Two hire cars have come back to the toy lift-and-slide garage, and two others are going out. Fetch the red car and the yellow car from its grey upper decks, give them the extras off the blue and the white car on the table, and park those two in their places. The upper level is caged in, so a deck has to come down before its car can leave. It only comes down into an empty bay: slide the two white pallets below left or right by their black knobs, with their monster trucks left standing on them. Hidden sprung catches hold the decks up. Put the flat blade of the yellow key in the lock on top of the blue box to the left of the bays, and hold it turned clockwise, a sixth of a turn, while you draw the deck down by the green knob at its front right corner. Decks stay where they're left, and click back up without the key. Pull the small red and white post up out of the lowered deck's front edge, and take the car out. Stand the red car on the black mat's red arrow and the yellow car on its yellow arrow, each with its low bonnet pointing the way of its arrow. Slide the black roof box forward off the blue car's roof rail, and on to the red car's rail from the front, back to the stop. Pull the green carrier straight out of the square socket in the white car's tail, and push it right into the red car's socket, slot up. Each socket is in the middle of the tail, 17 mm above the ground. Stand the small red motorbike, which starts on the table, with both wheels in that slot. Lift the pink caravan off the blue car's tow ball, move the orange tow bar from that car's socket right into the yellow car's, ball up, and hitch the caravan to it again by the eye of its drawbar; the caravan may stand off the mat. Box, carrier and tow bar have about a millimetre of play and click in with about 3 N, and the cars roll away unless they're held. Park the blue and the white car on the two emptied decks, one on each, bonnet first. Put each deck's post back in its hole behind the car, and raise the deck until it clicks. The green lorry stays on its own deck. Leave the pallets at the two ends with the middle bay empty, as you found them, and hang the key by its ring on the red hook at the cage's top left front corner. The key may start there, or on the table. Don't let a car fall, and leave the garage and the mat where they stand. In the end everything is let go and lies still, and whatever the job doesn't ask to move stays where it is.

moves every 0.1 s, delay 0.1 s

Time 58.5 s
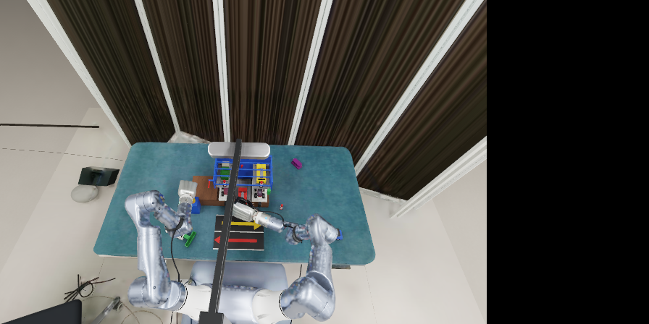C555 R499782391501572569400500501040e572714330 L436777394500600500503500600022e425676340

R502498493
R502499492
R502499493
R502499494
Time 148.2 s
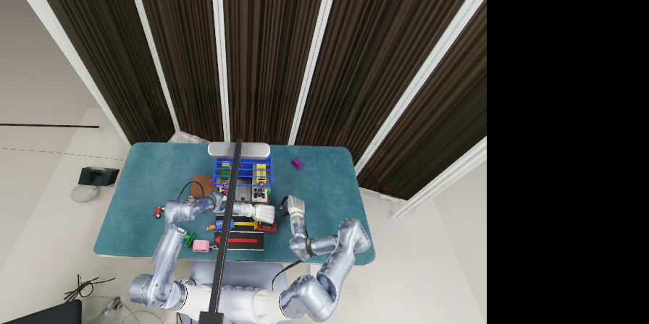C555 R546780380428567519526500597045e593701320 L524792369495600501599505489081e449697342

hold
hold
hold
hold
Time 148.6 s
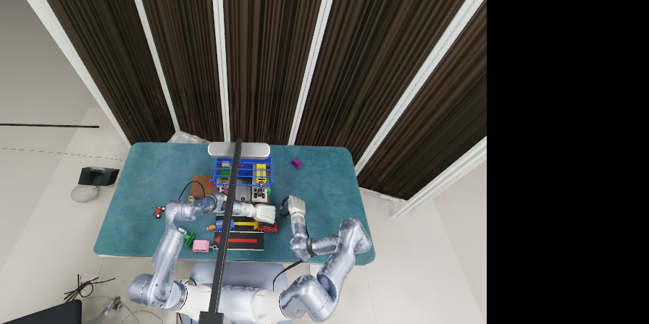C555 R547780380428567519526500597045e594701319 L525792369495600500599505489081e449696342

R511500501 L505494490506500499500
R519500500 L508488482511500499500
R517500500 L507488484505498498500
R507500500 L508486491504497497500
L508487492506498498500
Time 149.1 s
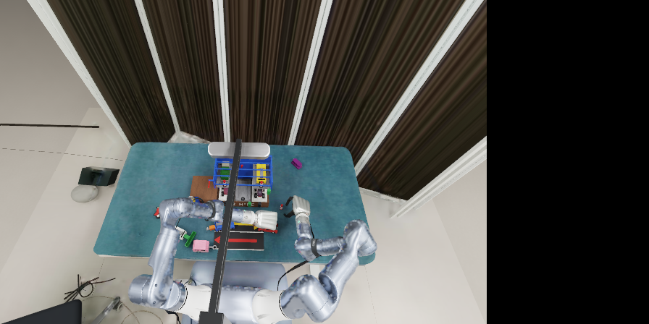C555 R552780380428567520526500597045e596699317 L526790364495599514599507488081e444693343

L509488488503498497500
L506489492502498498500
L505491495501498498500
L506494496502499498500
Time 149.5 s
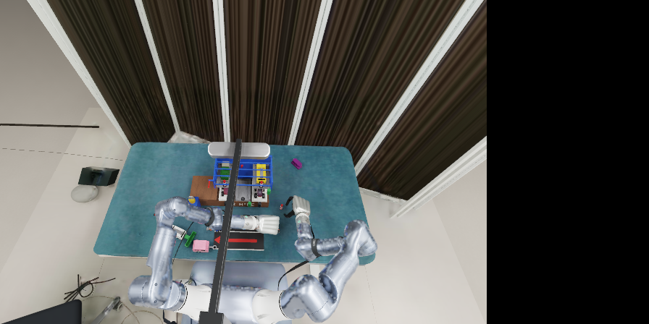C555 R552780380428567519526499597045e597699316 L527787359496598521599507488081e440694343

L507497496503499498500
L506500495503499498500
L505501495503499498500
L505499496502499498500
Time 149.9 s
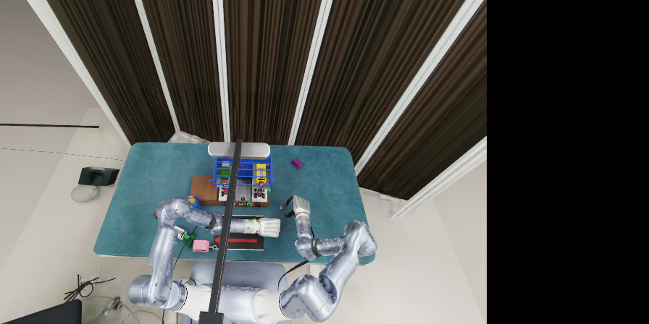C555 R552780380428567519526499597045e597699316 L529787358497596527599507488081e442694343

L504497498
L503496501
L503496502
L503496502
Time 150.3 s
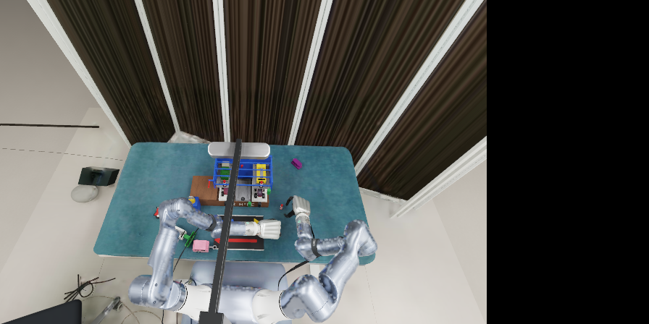C555 R552780380428567519526499597045e597699316 L529788356497596528599506488081e443695343

L502496502
L502496502
L502497502
L503497502
L503496502
L502496503
L502496503
L502496503
L502496503
L503499513
L504502524501501498500
L505502529502502498500
L505503527502503499500
L504510518502502499500
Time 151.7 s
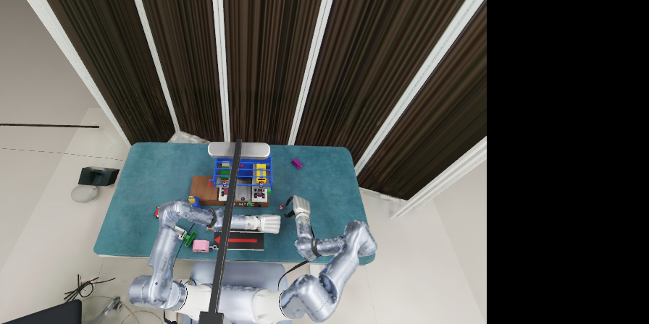C555 R552780380428567519526499597045e597699316 L530790364498597526599505488081e443699343

L502516508503502500500
L502511500
L502504502
L503503504
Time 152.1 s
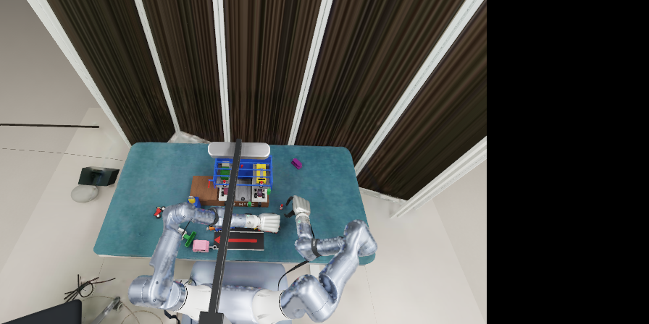C555 R552780380428567519526499597045e597699316 L530796367497596528599507486081e446703342

L502503503
L502500502
L503498502500500498470
L502497502500499498470
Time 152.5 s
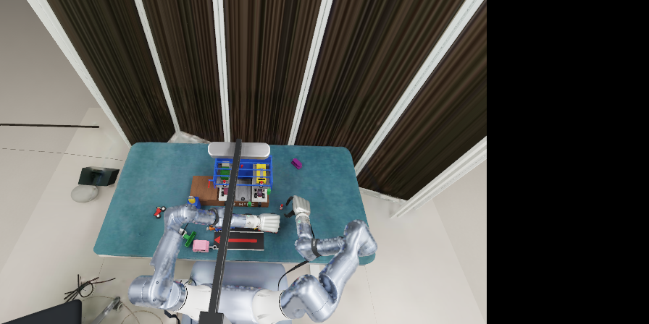C555 R552780380428567519526499597045e597699316 L530798368498596528599507486076e446705342

L502496502500499498489
L502496501499499499493
L503496501500500499493
L503496501500500499493
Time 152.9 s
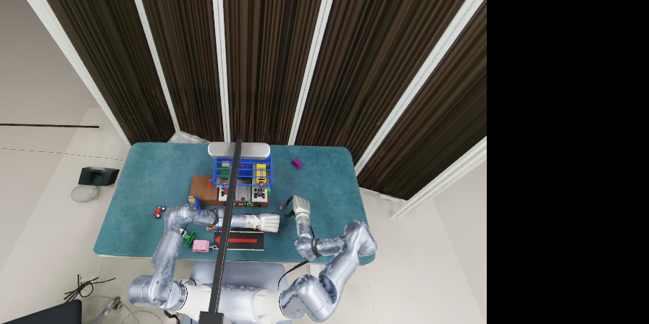C555 R552780380428567519526499597045e597699316 L530798368498596528599506486067e446705342

L503493502
L502490502
L503481502
L504473502
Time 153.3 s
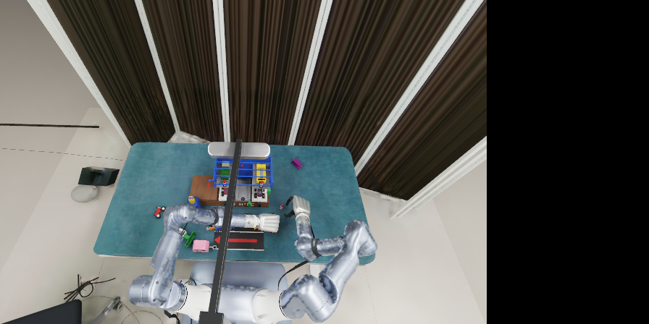C555 R552780380428567519526499597045e597699316 L530797368497596528599507486067e446703342

L506478503
L505489503
L503495501
L504495501
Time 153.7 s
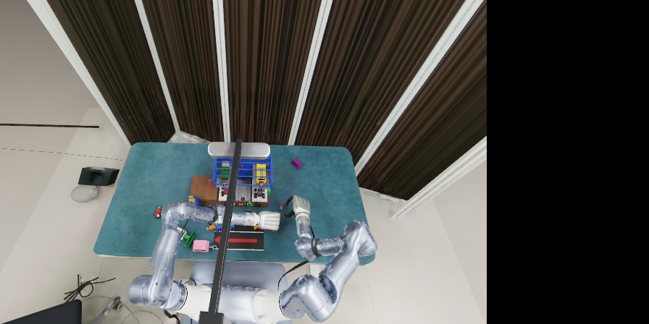C555 R552780380428567519526499597045e597699316 L530792368497596528599507486067e445699343

L504495501
L504494501
L504494501
L504495501
L504495501
L504494501
L504494502
L504495502
L504494502
L504494502
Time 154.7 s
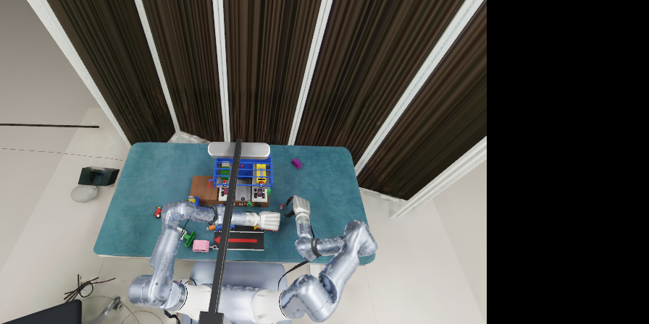C555 R552780380428567519526499597045e597699316 L530792368497596528599507486067e444699343

L504495501
L504495501
L493489502500492498490
L483484502501483498490
L478482502496477496490
L475482504497475497490
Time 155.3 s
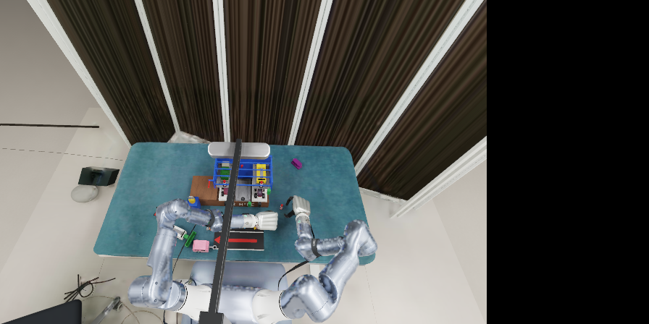C555 R552780380428567519526499597045e597699316 L526789367495595531600507496067e440697343

L472483506499475498490
L473483507500477498490
L472485506501478498490
L470486506501478498490
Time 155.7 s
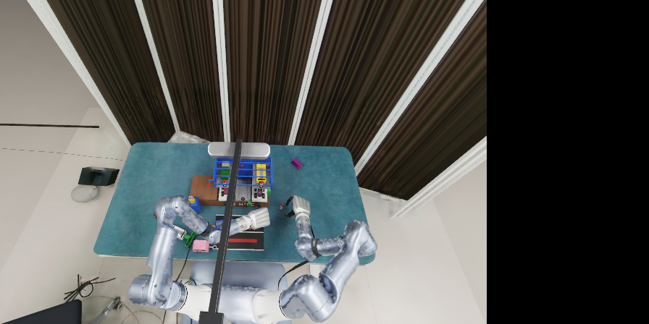C555 R552780380428567519526499597045e597699316 L514784368487596526596506527067e443690343

L467489505501479499490
L466489505501479499490
L466490504501480498490
L466491503502480499490
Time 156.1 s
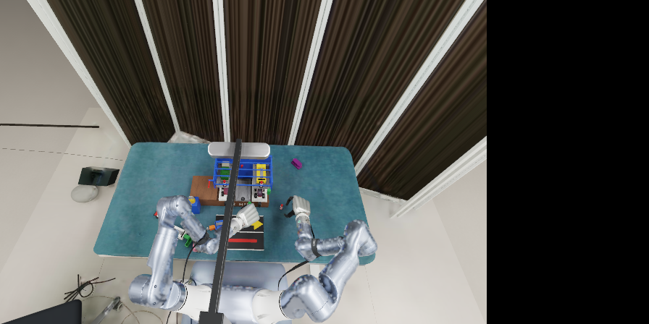C555 R552780380428567519526499597045e597699316 L500781369480596521585505553067e444689343

L478494503502487499490
L478494502501488499490e495507501
L470494502501484499490
L476495502501487499490
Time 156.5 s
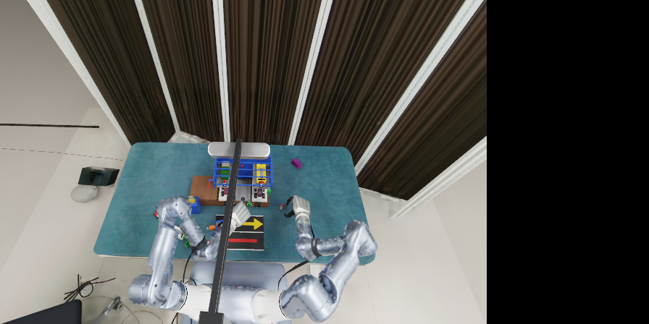C555 R552780380428567519526499597045e597699316 L489780369477596518572504569067e443692343

L476495501501487499490
L470495501501484499490
L474496502501487500490
L474496501501487500490
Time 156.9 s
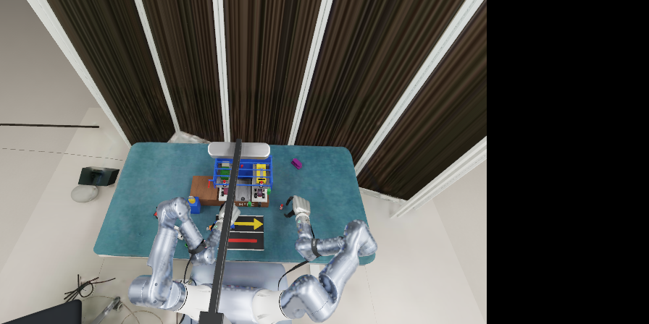C555 R552780380428567519526499597045e597699316 L478779369474596514558504581067e442695343

L468496501501484499490
L472497501501486500490
L473496501501487500490
L469496500501484499490
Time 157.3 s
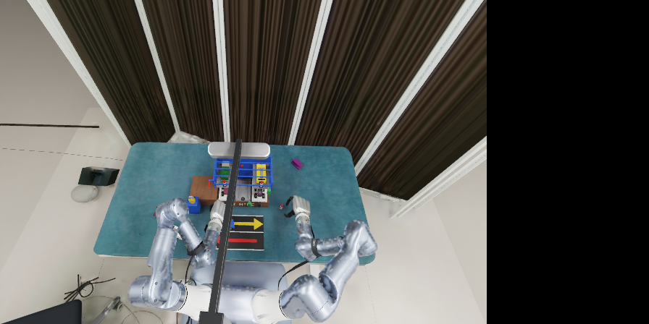C555 R552780380428567519526499597046e597699316 L468778369472596509543504590067e440698343

L472497501501487500490
L472497501501487500490
L467497500501484500490
L471497500501486501490
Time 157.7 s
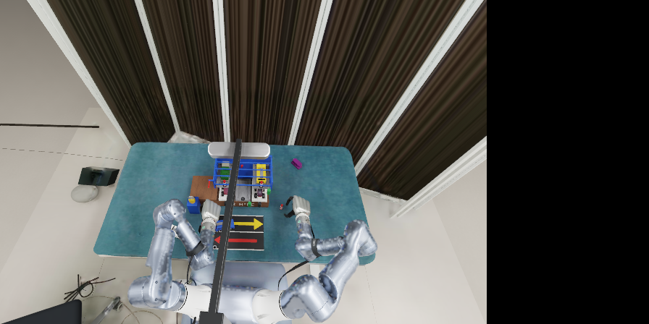C555 R552780380428567519526499597046e597699316 L456778369471596504525503597067e436700343

L471497501501487500490
L466497501501484499490
L470496501501486501490e494495500
L472497501501486501490e497493500
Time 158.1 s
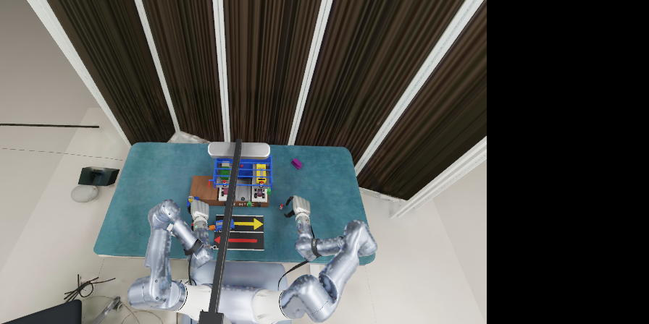C555 R552780380428567519526499597046e597699316 L444778369471596498506503600067e431701343

L466497501501485501490
L471497500501487501490
L472497500502486500490
L467498500502484499490
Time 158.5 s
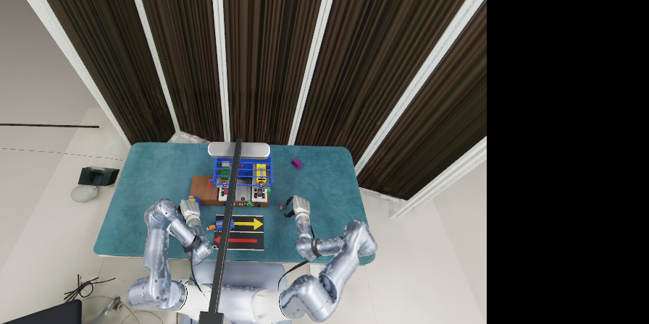C555 R552780380428567519526499597046e597699316 L433778369471596494488503599067e428700343

L471498500501487501490e495490500
L473499500501486501490e498489500
L468499500501484501490
L474498499501488501490
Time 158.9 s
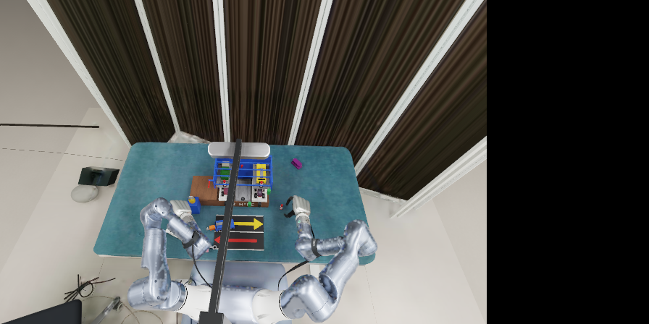C555 R552780380428567519526499597046e597699316 L422779369473596489468502595067e425698343

L475499498501487500490
L469500499501482499490
L475499499501487500490e494492499
L478501499501487500490e496494499
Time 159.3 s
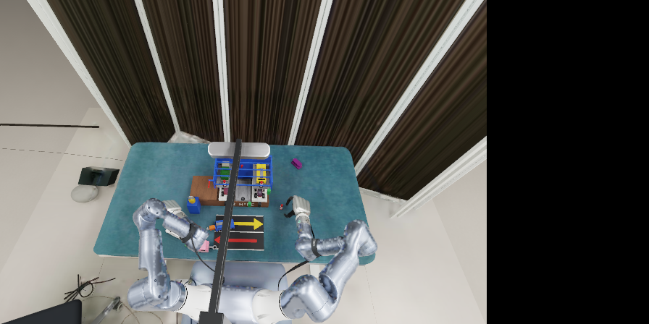C555 R552780380428567519526499597046e597699316 L411780368476596485450502587067e420697342

L471502498500483501490
L465504497501480501490
L469506496501480500490
L473509496500479500490
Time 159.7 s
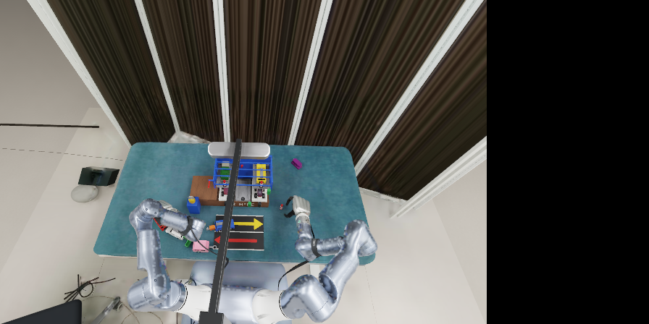C555 R552780380428567519526499597046e597699316 L399782368479596480432501573067e417698341

L477512496501479500490
L483516495501480500490
L486518493500480500490
L493511495500488499490
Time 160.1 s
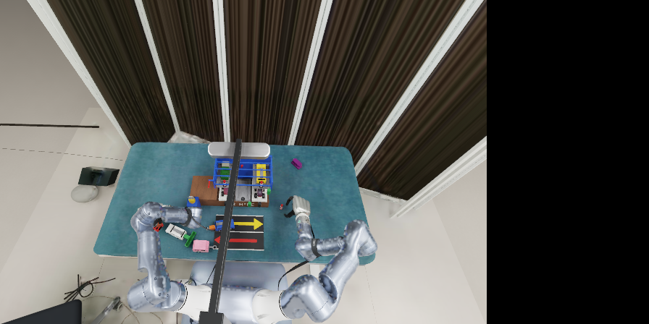C555 R552780380428567519526499597046e597699316 L390788367485596476414500551067e417703341

L495510496501490499490
L493511497501488500490
L494512495500489500490
L496509496500492500490
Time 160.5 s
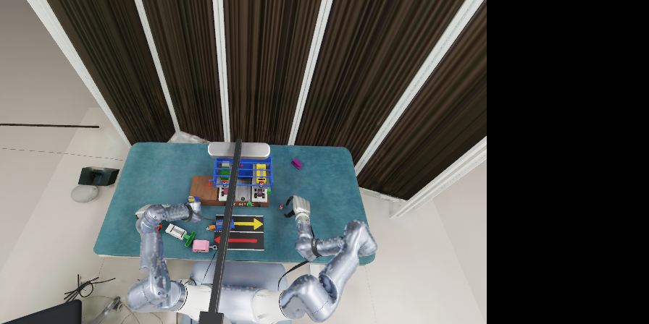C555 R552780380428567519526499597046e597699316 L387793366489596475407500538067e419709340

L498507497500495500490
L499506498500496500490
L499506498500497499490
L500506498
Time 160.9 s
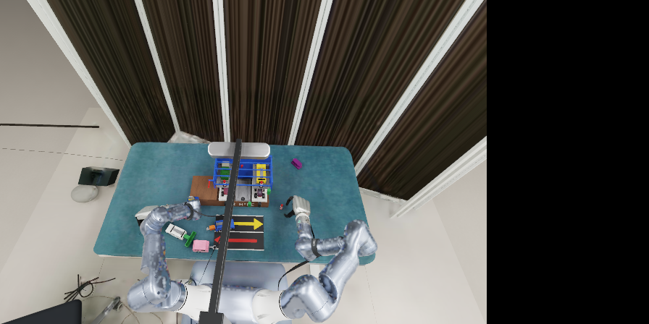C555 R552780380428567519526499597046e597699316 L386796366491596474405500532067e421713340

L499506497500497500490
L499505498500497500490
L499502498
hold
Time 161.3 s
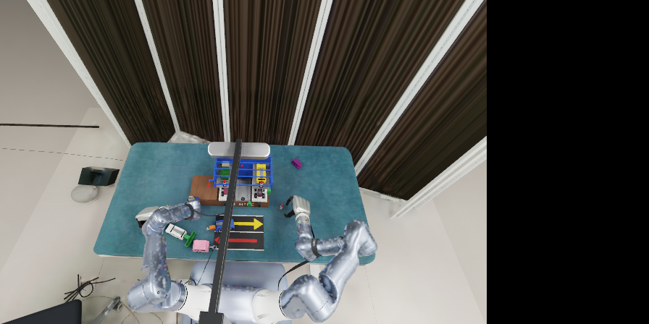C555 R552780380428567519526499597046e597699316 L386799366492596474405500531067e422715339

L500499498
L500499498
L500499498
L500499498
L500499498
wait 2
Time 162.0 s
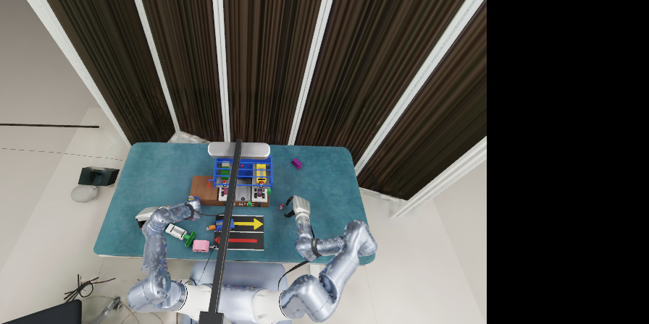C555 R552780380428567519526499597046e597699316 L386799365492596474405500530067e422715339

hold
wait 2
L500500500500500500522
L500500500500500500522
L500500500500500500511
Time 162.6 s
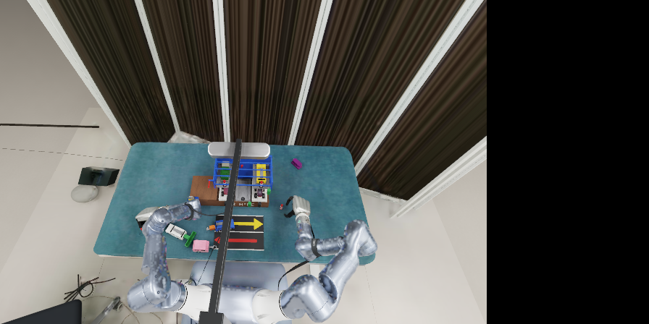C555 R552780380428567519526499597046e597699316 L386799365492596474404500529071e422715339

L500500500500500500505
hold
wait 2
L501488503
L501476505
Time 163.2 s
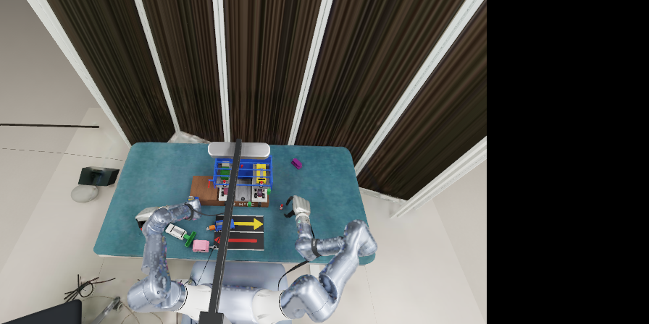C555 R552780380428567519526499597046e597699316 L386798365492596474404500529076e422714339

L501474512501508499500
L501480516501515497500
L499488517501518497492
L497493515502518497492
